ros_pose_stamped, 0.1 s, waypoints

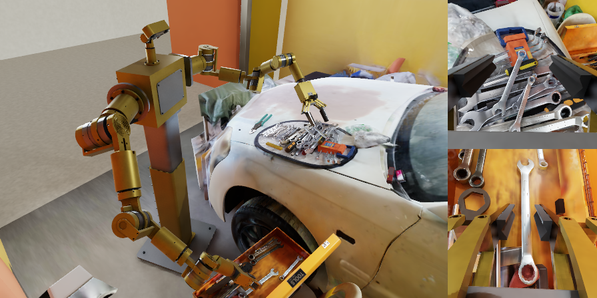R 607 -434 -328, 38 42 -83, 83 -55 10, 31. L 741 203 137, 56 -50 -65, -65 -76 2, 79. Camera 695 -1069 787, -28 78 -56, 94 34 0
right_pose: {position: {x: 0.6073, y: -0.4345, z: -0.3281}, orientation: {x: -0.834, y: -0.467, z: -0.278, w: 0.095}}
right_gripper: {position: 0.0307}
left_pose: {position: {x: 0.7408, y: 0.2025, z: 0.1369}, orientation: {x: 0.855, y: -0.311, z: 0.386, w: 0.154}}
left_gripper: {position: 0.0788}

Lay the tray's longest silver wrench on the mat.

right_pose: {position: {x: 0.6122, y: -0.4305, z: -0.3321}, orientation: {x: -0.835, y: -0.466, z: -0.279, w: 0.091}}
right_gripper: {position: 0.0325}
left_pose: {position: {x: 0.7409, y: 0.2025, z: 0.1378}, orientation: {x: 0.855, y: -0.313, z: 0.385, w: 0.152}}
left_gripper: {position: 0.0800}
